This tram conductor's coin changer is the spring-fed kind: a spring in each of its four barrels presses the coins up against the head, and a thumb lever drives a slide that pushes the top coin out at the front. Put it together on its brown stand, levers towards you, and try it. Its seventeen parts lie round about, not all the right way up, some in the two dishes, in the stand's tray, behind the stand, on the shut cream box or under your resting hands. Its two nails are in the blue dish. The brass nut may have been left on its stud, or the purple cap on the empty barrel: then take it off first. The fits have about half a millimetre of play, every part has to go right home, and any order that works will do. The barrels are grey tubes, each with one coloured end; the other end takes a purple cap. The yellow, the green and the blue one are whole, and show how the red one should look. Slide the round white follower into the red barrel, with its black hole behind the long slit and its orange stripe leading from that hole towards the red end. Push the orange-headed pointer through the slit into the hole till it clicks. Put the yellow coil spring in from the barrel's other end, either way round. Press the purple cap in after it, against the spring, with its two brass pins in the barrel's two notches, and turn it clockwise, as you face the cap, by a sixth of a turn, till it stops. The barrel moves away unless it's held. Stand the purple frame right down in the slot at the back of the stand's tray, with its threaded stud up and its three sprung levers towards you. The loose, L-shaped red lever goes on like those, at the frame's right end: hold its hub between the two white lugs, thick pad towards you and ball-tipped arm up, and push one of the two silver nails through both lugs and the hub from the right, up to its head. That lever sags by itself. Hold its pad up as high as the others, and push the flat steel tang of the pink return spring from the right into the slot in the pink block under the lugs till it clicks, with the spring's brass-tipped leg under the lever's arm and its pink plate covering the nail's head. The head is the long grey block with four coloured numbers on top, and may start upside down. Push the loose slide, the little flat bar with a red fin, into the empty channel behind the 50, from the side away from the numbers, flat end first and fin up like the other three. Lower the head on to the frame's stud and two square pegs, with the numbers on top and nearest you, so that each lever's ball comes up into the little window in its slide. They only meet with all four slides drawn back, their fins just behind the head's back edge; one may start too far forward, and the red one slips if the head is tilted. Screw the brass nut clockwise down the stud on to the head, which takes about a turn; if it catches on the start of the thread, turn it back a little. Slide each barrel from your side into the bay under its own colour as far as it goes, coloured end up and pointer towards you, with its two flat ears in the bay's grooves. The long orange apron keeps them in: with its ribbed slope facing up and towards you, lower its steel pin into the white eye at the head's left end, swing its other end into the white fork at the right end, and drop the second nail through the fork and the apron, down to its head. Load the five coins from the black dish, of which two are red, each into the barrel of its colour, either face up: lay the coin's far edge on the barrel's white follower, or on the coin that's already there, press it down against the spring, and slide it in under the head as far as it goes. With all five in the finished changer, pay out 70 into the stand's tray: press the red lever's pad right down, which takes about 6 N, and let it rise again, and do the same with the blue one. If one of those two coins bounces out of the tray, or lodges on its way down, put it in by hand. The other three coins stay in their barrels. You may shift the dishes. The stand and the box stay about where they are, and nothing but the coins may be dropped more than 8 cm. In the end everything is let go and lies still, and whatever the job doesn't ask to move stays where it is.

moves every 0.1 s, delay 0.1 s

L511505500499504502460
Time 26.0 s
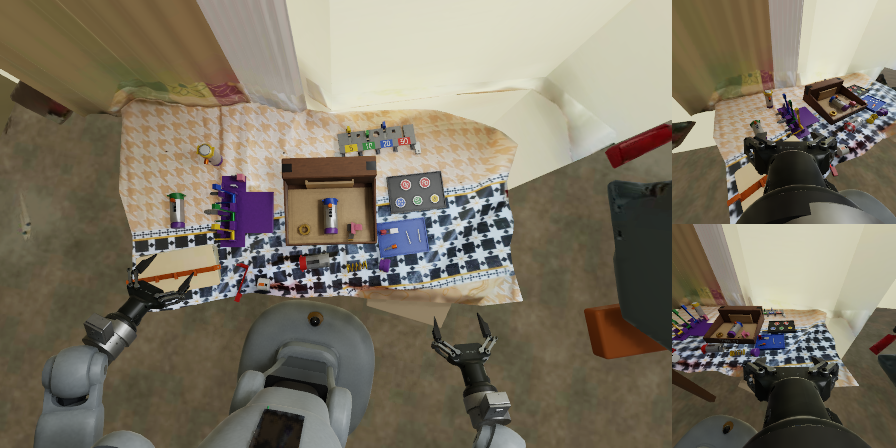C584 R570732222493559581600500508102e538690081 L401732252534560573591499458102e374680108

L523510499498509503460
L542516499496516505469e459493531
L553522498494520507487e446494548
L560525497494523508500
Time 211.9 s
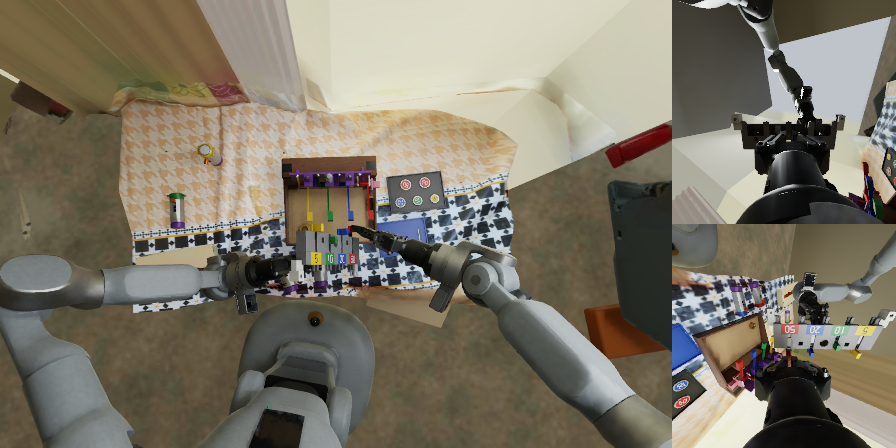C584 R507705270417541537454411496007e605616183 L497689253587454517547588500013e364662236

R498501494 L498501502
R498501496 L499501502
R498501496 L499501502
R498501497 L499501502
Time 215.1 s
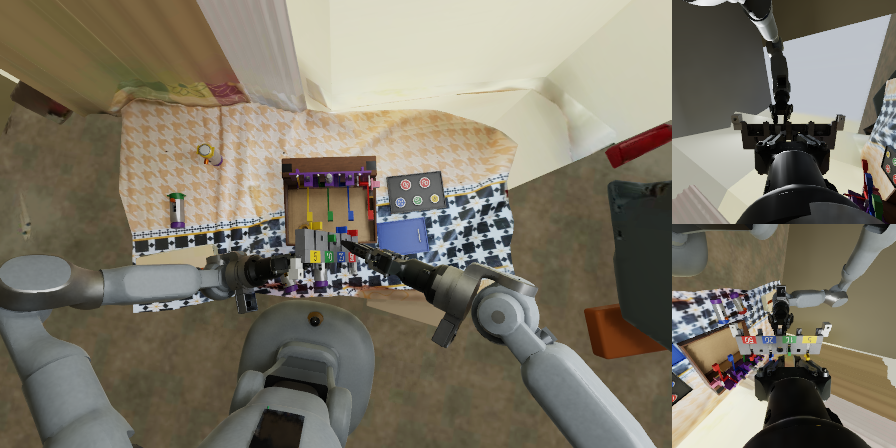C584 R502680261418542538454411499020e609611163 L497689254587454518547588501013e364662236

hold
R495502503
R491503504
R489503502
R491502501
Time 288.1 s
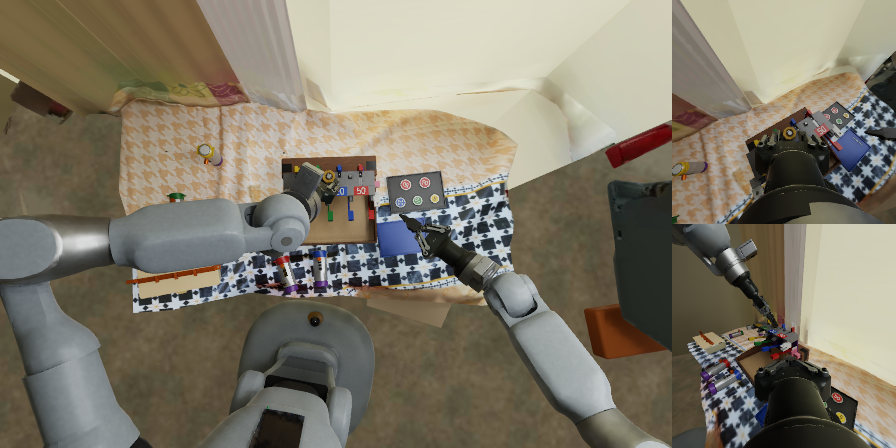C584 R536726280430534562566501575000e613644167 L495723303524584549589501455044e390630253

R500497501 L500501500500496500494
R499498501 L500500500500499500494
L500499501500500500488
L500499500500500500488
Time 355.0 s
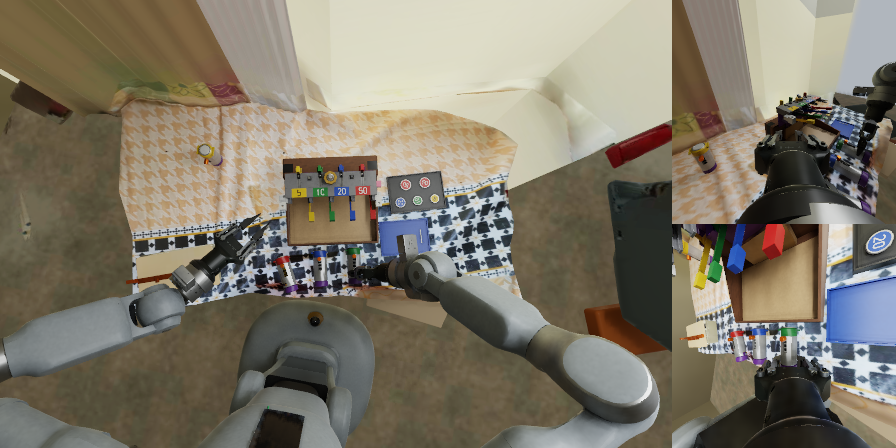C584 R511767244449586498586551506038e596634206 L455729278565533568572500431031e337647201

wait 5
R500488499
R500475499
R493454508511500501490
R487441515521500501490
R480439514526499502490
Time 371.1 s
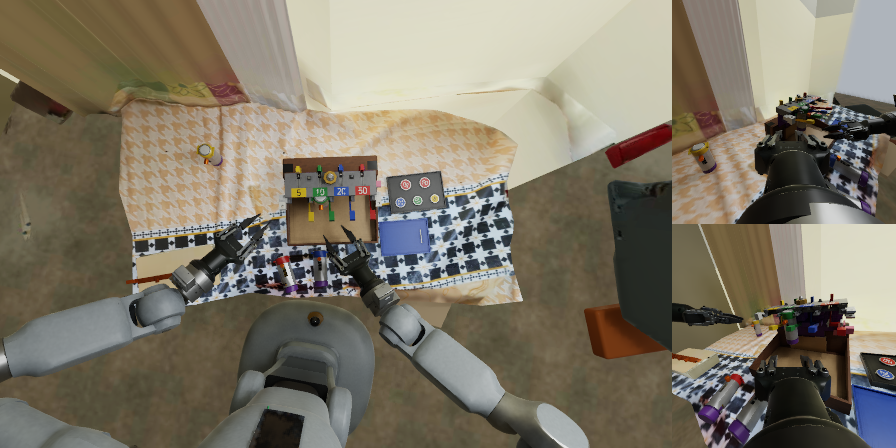C584 R495752269447542574585522548053e601687164 L455729278565533568572500431031e337647201

R493504472471499500500e504494500
R494505473471500500500e499500504
R495506474471501500500
R494506474471500500500
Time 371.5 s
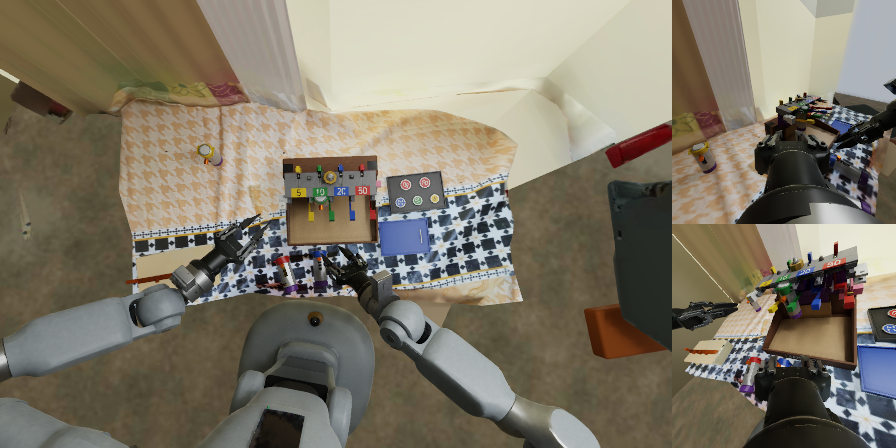C584 R493756256448571547585540533053e602684167 L455729278565533568572500431031e337647201

R495507477472500499500
R497508479473500499500
R498508482477500499500e496492533
R500508487481500499500e499483534
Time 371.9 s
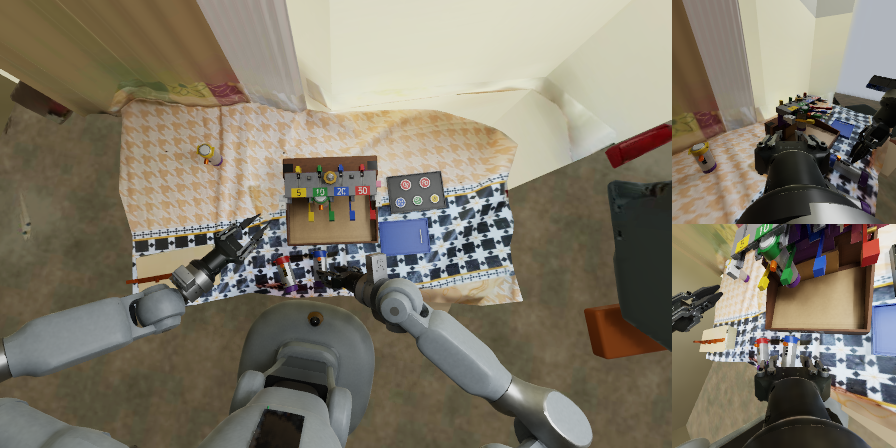C584 R490758245448584515585550514053e599684176 L455729278565533568572500431031e337647201

R502508490486500498500
R503507494490500498500
R501504495495500499500
R502503499
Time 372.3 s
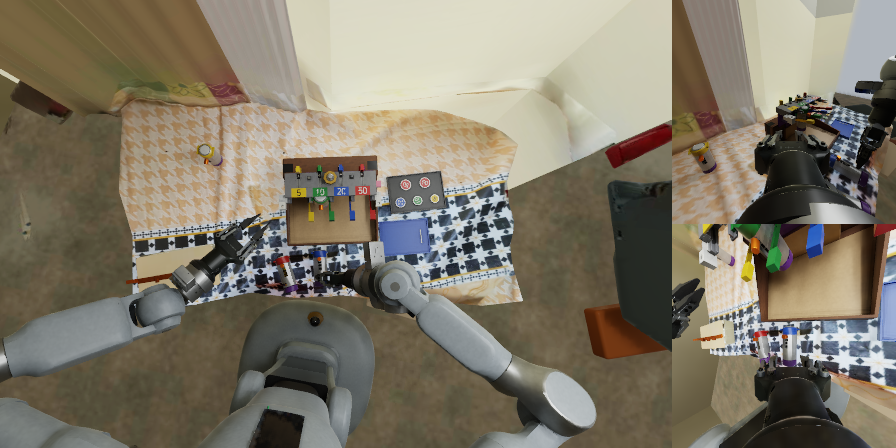C584 R491760242450586502586550507053e599680184 L455729278565533568572500431031e337647201

R501503498
R501502498
R501502498
R500502498
R500502498
R500502498
R501502498
R501502498
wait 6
R497506500500500500491
R494510500500500500491
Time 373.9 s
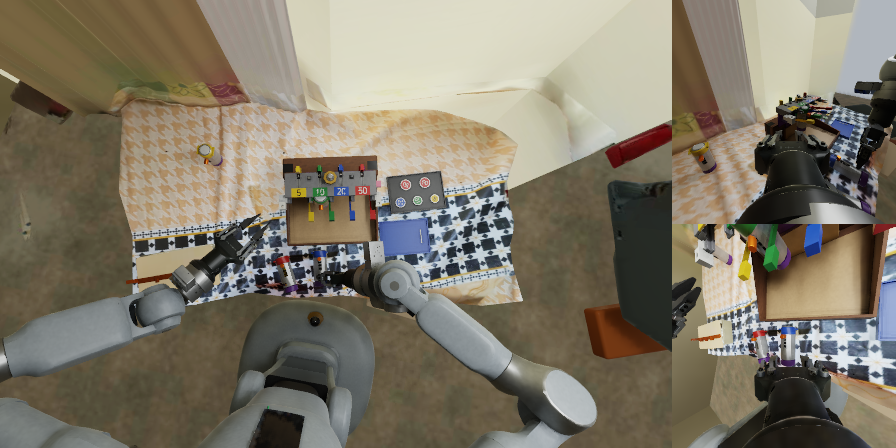C584 R491761242450587502587549507051e599680185 L455729278565533568572500431031e337647201

R492510498500501501494
R494508499e501488511
R496506498e503483514
R500505501
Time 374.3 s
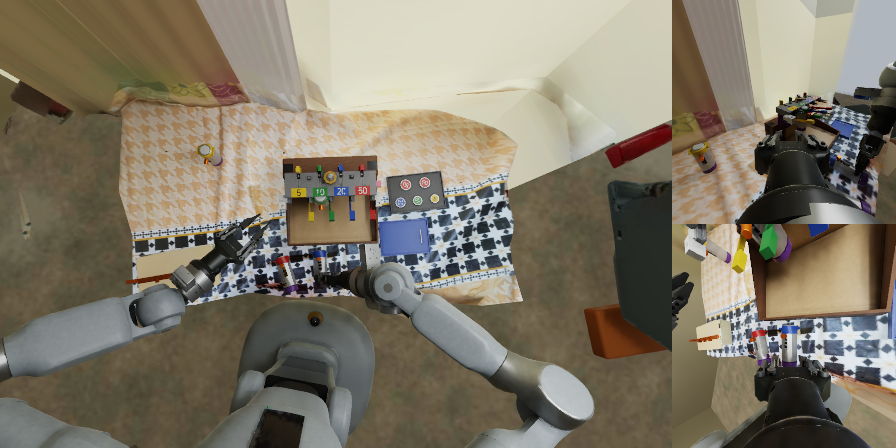C584 R488765241450586503586550506045e598679187 L455729278565533568572500431031e337647201

R498504501
R496505501e499492511
R496505500e499488513
R498504501
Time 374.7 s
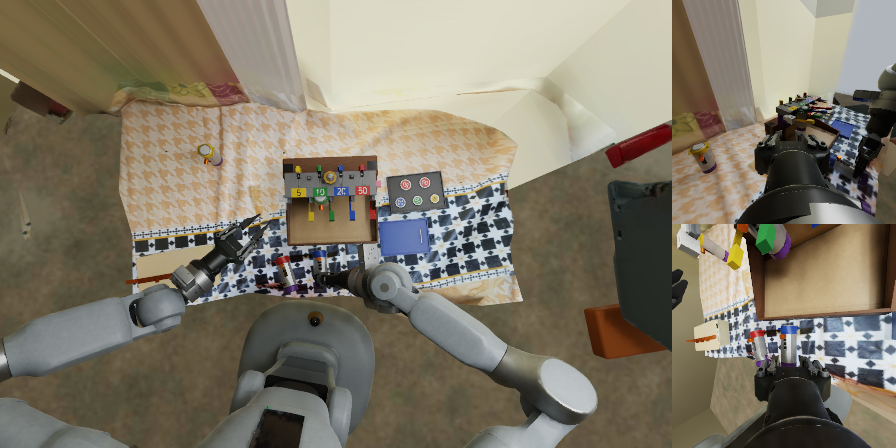C584 R487767241450586503586550506045e598676190 L455729278565533568572500431031e337647201

R499502501500500500460
R499500501500500500460
R500500501500500500463
R500500501500500500462
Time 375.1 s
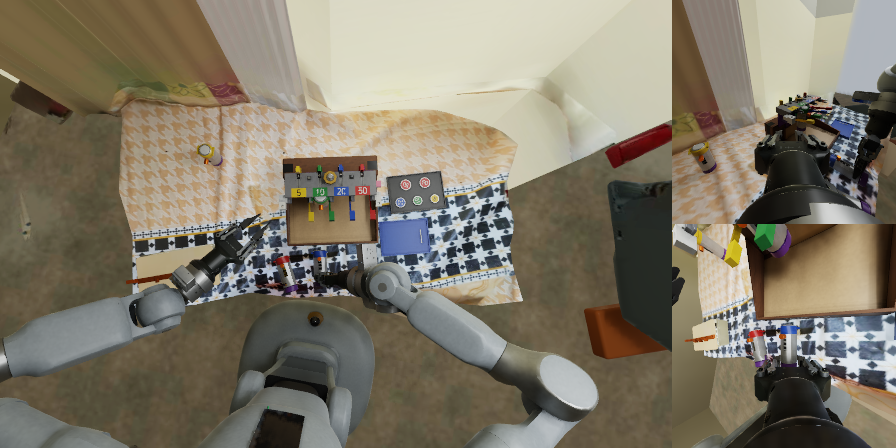C584 R487767241450586502586550506038e598674192 L455729278565533568572500431031e337647201

R500500501500500500462
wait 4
R500487501
R500475501
R502463509511500501490
R504459515521500501490e518479479
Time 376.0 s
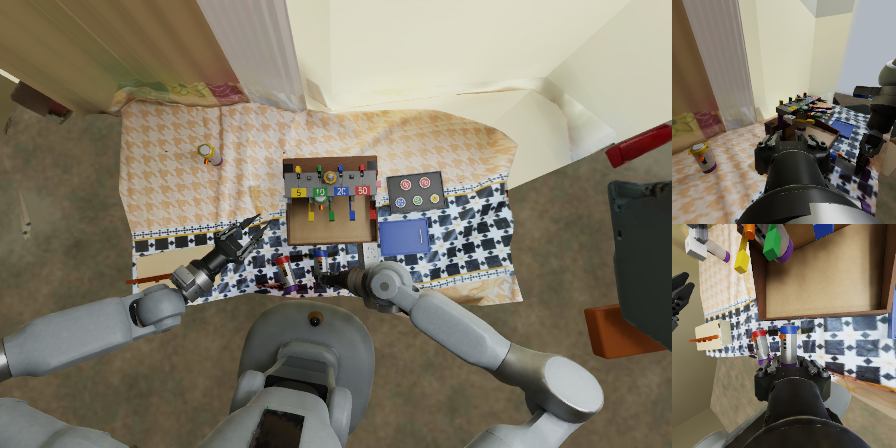C584 R488760243450587508587549509038e600671189 L455729278565533568572500431031e337647201

R506462514526499502490e520482470
R506468515529499502490
R508481513529500502490
R507489512529500502490
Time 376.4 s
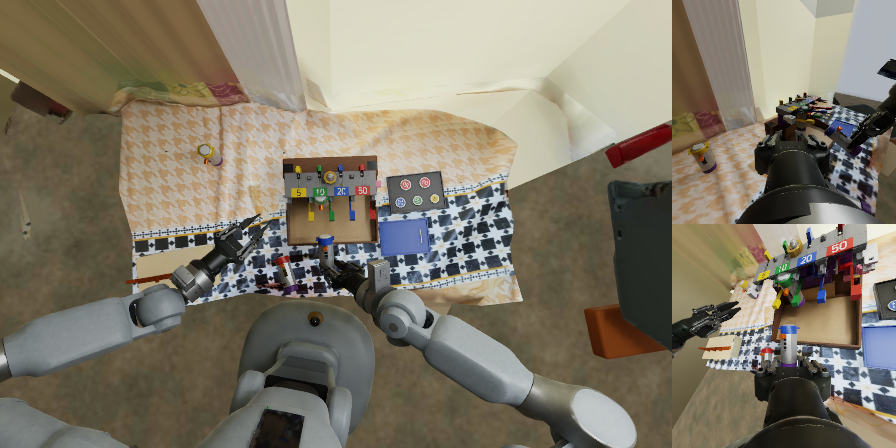C584 R492747253448574544586542529038e607667178 L455729278565533568572500431031e337647201

R509497512529500502490
R509501513529500502490
R512505514529501501490e497520480
R513506516529501501490e493526485
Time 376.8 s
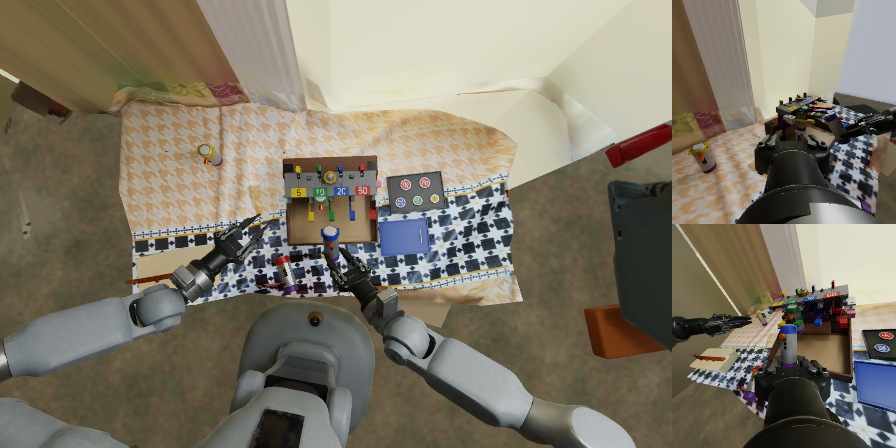C584 R496744261447544572585527546038e607671170 L455729278565533568572500431031e337647201

R513505517528501502490
R512504519528501501490
R511506516524501500490
R510507513520501501490
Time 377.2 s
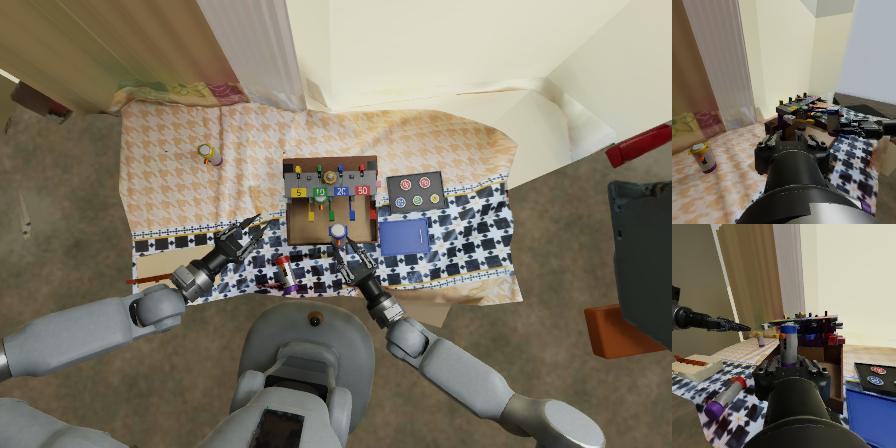C584 R500744268446509584584508553038e603682167 L455729278565533568572500431031e337647201

R508503511514501501490e486526493
R507503509509501500490e488522488
R505499505505501500490
R502500503
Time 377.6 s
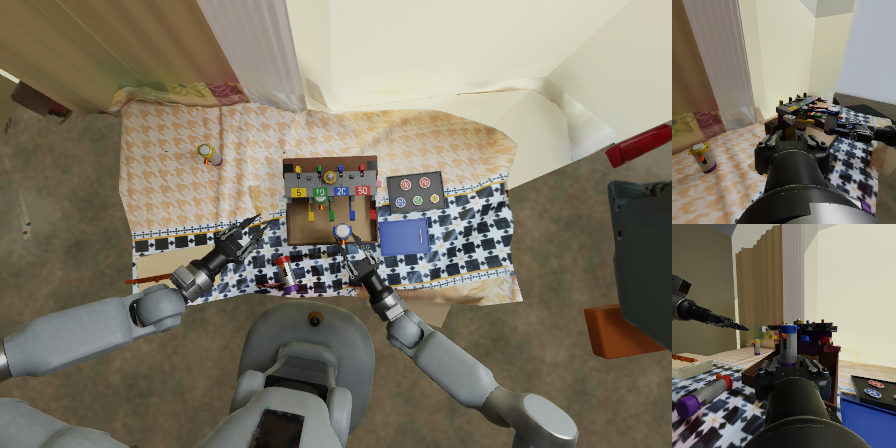C584 R502746271446497584584501554038e599690166 L455729278565533568572500431031e337647201

R500497502
R500497501
R500497501
R500497501
R500497501
R500497501
R500498501
hold
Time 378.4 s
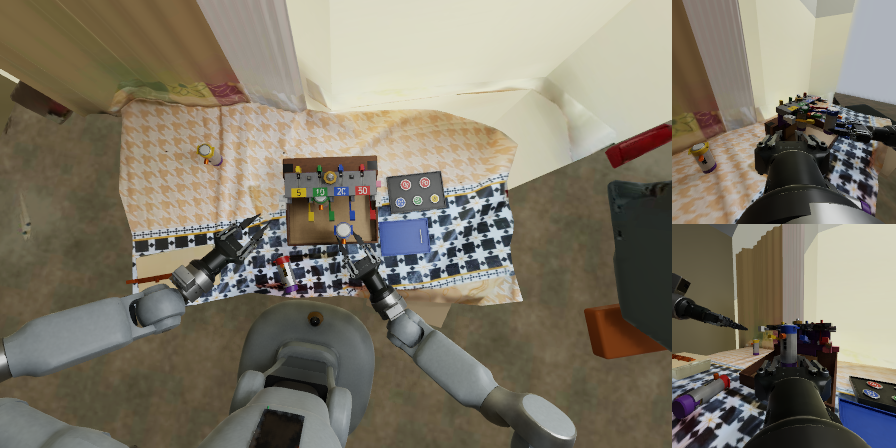C584 R502745272446496584584500554038e598691166 L455729278565533568572500431031e337647201

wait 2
R498499505501500501490
R497498510502500502490
R497499512
R499499513e492511495
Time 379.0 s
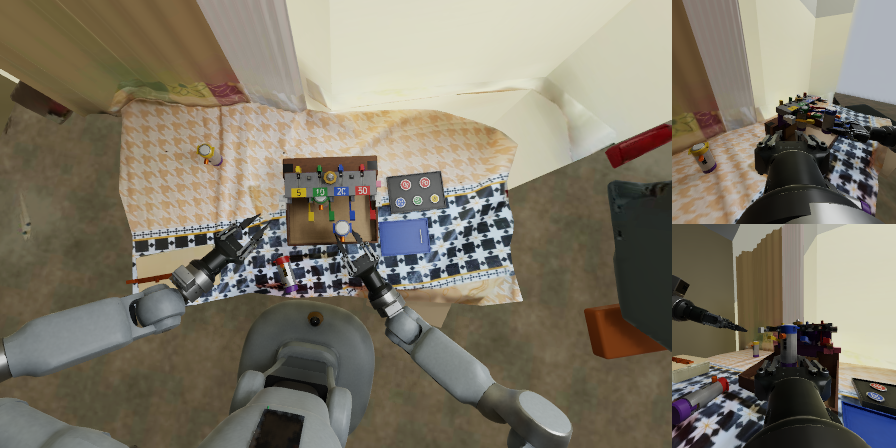C584 R501745274446494584584501554038e597692167 L455729278565533568572500431031e337647201

R500500513e492512492
R502500513
R500500513
R499499513
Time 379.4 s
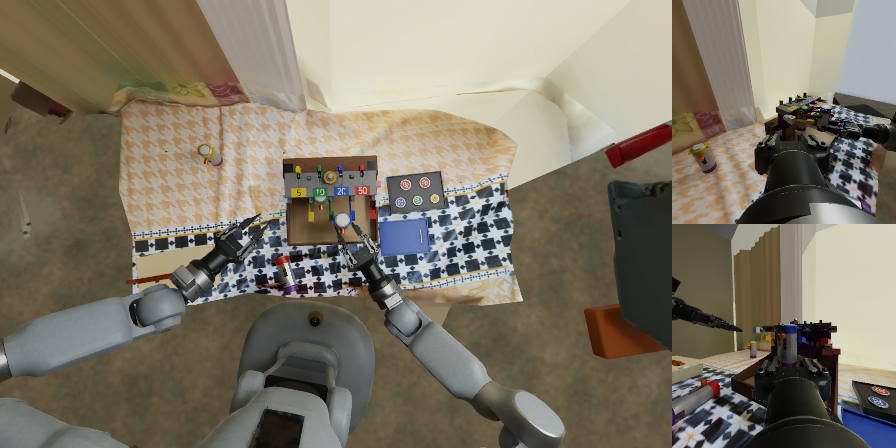C584 R501745279447494584585501553038e594696166 L455729278565533568572500431031e337647201

R499499511e492511496
R499500507e492511491
R500500504
R500501505
